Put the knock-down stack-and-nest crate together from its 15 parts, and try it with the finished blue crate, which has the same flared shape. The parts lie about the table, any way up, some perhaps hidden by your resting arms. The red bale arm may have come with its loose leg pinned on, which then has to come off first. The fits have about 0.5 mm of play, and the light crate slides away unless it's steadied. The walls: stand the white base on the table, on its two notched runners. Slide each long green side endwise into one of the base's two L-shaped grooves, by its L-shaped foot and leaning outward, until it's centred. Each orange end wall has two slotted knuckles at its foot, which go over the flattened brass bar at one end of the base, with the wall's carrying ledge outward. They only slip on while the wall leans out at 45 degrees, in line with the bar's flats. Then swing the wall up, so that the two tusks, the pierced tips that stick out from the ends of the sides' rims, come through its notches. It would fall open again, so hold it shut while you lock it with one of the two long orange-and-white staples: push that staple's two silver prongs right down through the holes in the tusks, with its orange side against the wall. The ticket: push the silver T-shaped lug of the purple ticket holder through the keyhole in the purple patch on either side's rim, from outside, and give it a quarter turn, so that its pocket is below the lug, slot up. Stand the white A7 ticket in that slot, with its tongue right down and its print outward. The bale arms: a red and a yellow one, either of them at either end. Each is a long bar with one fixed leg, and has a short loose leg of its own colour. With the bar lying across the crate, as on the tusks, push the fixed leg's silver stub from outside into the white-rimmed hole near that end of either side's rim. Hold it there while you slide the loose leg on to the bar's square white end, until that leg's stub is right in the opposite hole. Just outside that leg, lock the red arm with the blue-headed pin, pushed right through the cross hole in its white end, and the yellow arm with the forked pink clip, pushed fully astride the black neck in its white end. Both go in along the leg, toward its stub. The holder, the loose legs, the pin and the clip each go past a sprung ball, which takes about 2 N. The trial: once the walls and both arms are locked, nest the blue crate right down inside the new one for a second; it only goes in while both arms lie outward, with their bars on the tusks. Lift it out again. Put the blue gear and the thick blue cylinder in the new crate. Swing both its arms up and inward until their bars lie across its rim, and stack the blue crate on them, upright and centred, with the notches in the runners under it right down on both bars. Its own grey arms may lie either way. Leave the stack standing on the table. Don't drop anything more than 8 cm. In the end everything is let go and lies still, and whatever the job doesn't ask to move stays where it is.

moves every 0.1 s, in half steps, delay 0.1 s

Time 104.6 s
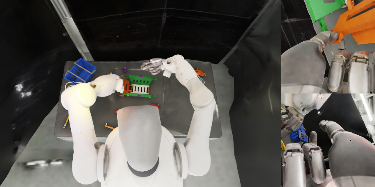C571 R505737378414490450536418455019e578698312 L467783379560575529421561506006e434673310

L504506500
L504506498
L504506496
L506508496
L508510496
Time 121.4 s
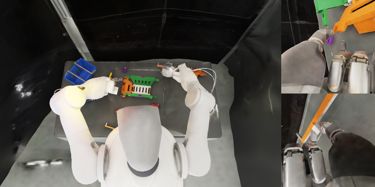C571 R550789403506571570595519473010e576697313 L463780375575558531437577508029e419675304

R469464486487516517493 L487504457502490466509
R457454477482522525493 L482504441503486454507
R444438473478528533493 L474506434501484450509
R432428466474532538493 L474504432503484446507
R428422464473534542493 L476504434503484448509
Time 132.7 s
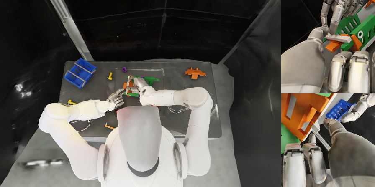C571 R480772366432571517472495404036e575698313 L472775353582478554527596498047e398695291

R536462498496504502500 L458494501
R556476505490514503500 L464494502
R572490510482522507500 L474496502
R593500516475532513494 L484498503
R609508519471540514494 L490498501
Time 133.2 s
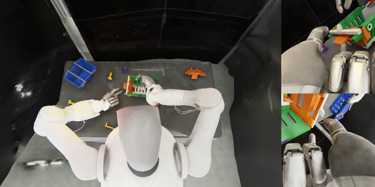C571 R495766367431570518460483410035e588693308 L463774353582478554527596498047e395693287

R617514519471546518494e562500462 L496500500
R617514519475552523500e559504459
R617512521481554523500
R619514519480554525500
R619514517480556525500
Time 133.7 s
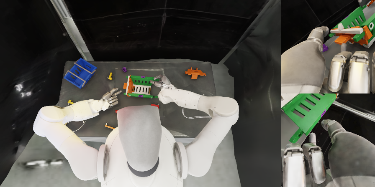C571 R530770373429560537430450449028e605697296 L462774353582478554527596498047e395692287

R617514517481556523500
R613512517485556523500
R611510517489558523500
R605508514493558522500e513478489
R599504512497560518500e488424527
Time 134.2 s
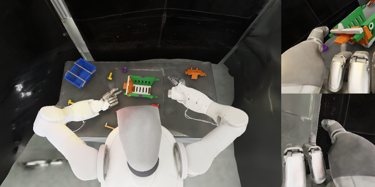C571 R557773376442553562428431492028e613700286 L462774353582478554527596498047e395692287

R611492521499568518500
R633492522499580520500e489448517
R643494523499586520500e496468508
R645494521499588522500e498488504
R637504518499584524500
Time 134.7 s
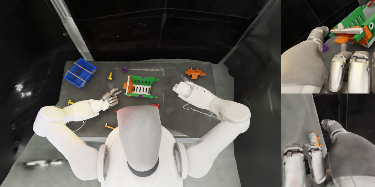C571 R581773380472547584446420527028e611691290 L462774353582478554527596498047e395692287

R621512515499576522500
R594532508499560516500e481508523
R579540511501554514500e461488544
R561532512503542510500
R545524511504530506500
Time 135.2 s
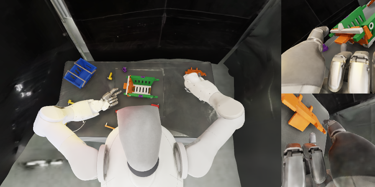C571 R610780384522546586489414549028e606693295 L462774353582478554527596498047e395692287

R530520504500520506500
R516510503500512504500e479492519
R510508503500508502500e479484521
R508502506502506500500
hold
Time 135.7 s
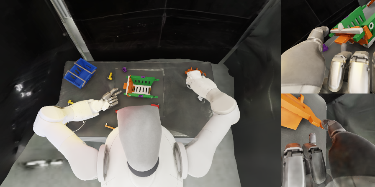C571 R616783385532547583498413550028e602694300 L462774353582478554527596498047e395692287

hold
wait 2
R500504506
R501510510
R499512510
R500510508e475492521
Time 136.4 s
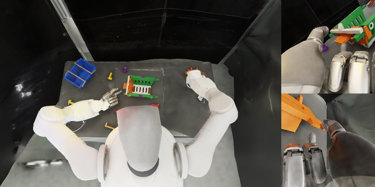C571 R616785386532546583498413549028e600695301 L462774353582478554527596498047e395692287

R500510508e473488520
R499504512
R500506508
R502508506
R500508504
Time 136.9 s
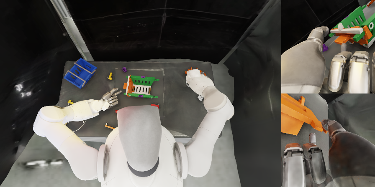C571 R617787389532546583498413549028e595695304 L462774353582478554527596498047e395692287

R500506502e483494511
R502504504e483494511
R500500508
R502504506
R502506506
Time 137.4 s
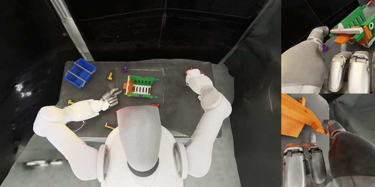C571 R617788390532546583498413549028e592695306 L462774353582478554527596498047e395692287

R502506504
R502504504
R502504506
R500506506
R500504502
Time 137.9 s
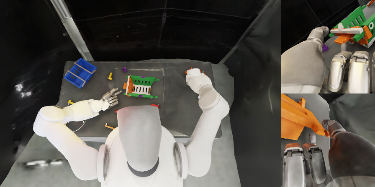C571 R618790391532546583498413549028e591697307 L462774353582478554527596498048e395692287

hold
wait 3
R502500500500500500486
R502500500500500500486
R502500500500500500494
R502500500
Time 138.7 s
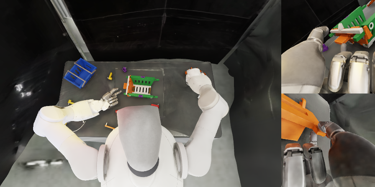C571 R618790392532546583498413549013e590698307 L462774353582478554527596498048e395692287

R502500498500500500488
R502500500500500500489
R500500500500500500494
R500502498500500500494
R500502500500500500495
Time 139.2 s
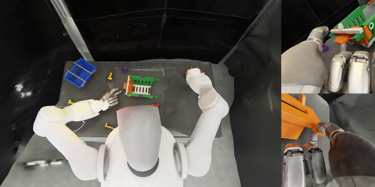C571 R618790392532546583498413549008e591697307 L462774353582478554527596498048e395692287

R500490500
R500476500
R502470500
R502480500
R502480500
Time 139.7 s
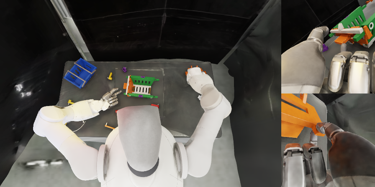C571 R618786391532546583498413550006e592694306 L462774353582478554527596498048e395692287

R502474500
R502470502
R502480502e496478502
R502492500e492488504
R498496502
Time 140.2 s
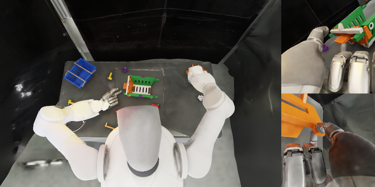C571 R618781391532547582498413550006e593690306 L462774353582478554527596498048e395692287

hold
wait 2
R488498497498492500496
R474498494496484498496
R453496487492470496496
R435494480488458493496
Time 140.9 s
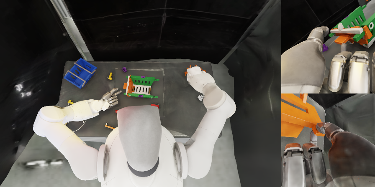C571 R613780390524549584492415552006e593686306 L462774353582478554527596498048e395692287

R419492475486448493496
R407492472484442493496e482444501
R405490472485440491496e470444506
R401490474485438489496
R403492472483438491496
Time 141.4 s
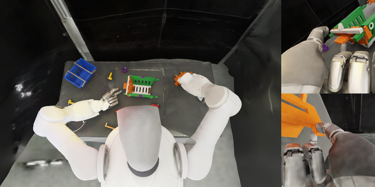C571 R589779383484560578457424549006e590673305 L462774353582478554527596498048e395692287

R403492472483438491496
R403492472485440491496
R401492472485440491496
R405492472485442491496
R409494475485444491496
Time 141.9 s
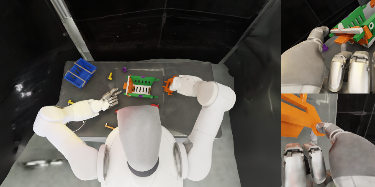C571 R562777375451573547428436526006e578664307 L462774353582478554527596498048e395692287

R425502483488460493496
R438510490494476496496
R448518497498488498496
R456522503e489524511
R464520504e495526510
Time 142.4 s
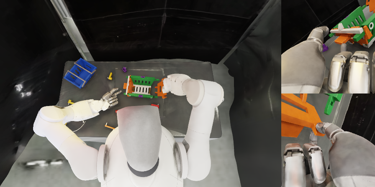C571 R543780372444578528420440509006e567663310 L462774353582478554527596498048e395692287

R468518502
R478512501
R490508499
R496504500
hold
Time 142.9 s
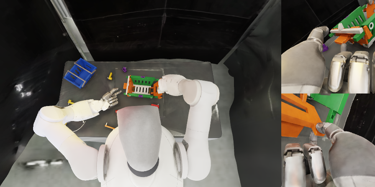C571 R538783373444578528420440510006e565667312 L462774353582478554527596498048e395692287

hold
hold
R502500502500498498496
R502502502
hold
hold
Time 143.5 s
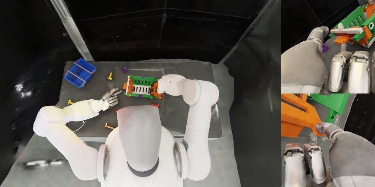C571 R538783373445579527420441509006e564667312 L462774353582478554527596498048e395692287

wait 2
R498502500
R494504502
R494504502
R496502500
R498502500
R498502502
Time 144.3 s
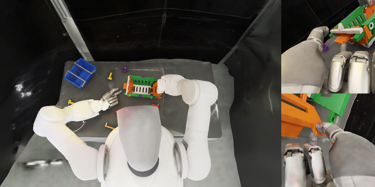C571 R537784373445579527420441509006e564668312 L462774353582478554527596498048e395692287

R500502502500502498496e514508501
R500500500502504498496e518508499
R502500496504506500496
R500498494506506500496
R502498496506506500496
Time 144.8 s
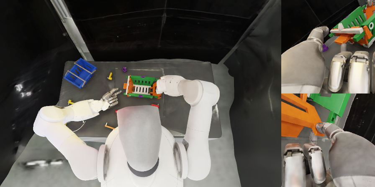C571 R537784373446579531420441510006e566669312 L462774353582478554527596498048e395692287

R502498494506506498496
R500498492506506498496
R500500496504504500496
hold
Re490496499
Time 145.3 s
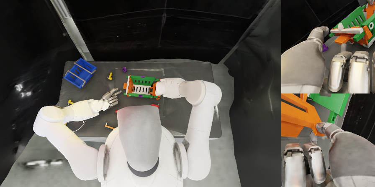C571 R537783372448577537420441510006e568669312 L462774353582478554527596498048e395692287

Re490494499
hold
hold
hold
hold
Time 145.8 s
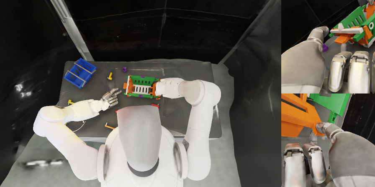C571 R537783372448577537420441510006e567669312 L462774353582478554527596498048e395692287

hold
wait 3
R498500500
R496502500
R496504500
R496506500
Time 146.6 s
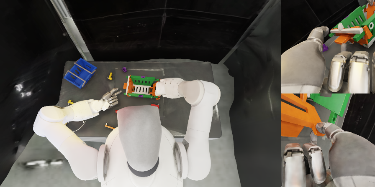C571 R537784371448577537420441510006e567669312 L462774353582478554527596498048e395692287

R496506502
R494506502e486500503
R494506500e486500503
R496504500
R496504500
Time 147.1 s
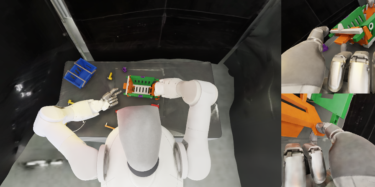C571 R536785372448577537420441510006e565670313 L462774353582478554527596498048e395692287

R494506502
R496506502
hold
hold
hold
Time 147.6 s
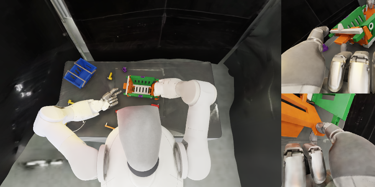C571 R535786372448577537420441510006e565671313 L462774353582478554527596498048e395692287

hold
R502502498502500506496
R504504498501500510496
R504506500499500512496
R504508500501500512496
R504506500502500508496
R504506498502500508496
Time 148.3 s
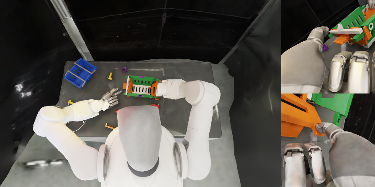C571 R536787372441571538426434510006e570673313 L462774353582478554527596498048e395692287

R504506498501500510496
R504506498499500512496
R504506500501500512496
R504506500502500508496
hold
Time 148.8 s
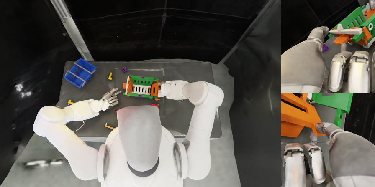C571 R537789371434565538433427509006e573675312 L462774353582478554527596498048e395692287

hold
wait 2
R500500500500500500514
R500500500500500500510
hold
hold
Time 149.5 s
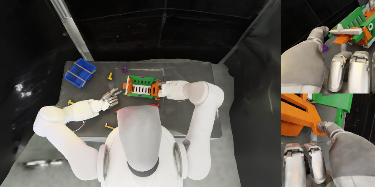C571 R537789371434565538433426509012e574675312 L462774353582478554527596498048e395692287

hold
hold
R500500500500500500515
R500500500500500500515
R500500500500500500508
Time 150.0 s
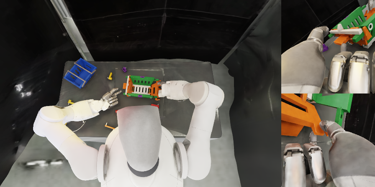C571 R537789371434565538433426509025e574675312 L462774353582478554527596498048e395692287

hold
hold
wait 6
R508488496 L497502488492496498495
R517476491 L495506476484492495495
R527462490 L491510457471488490493
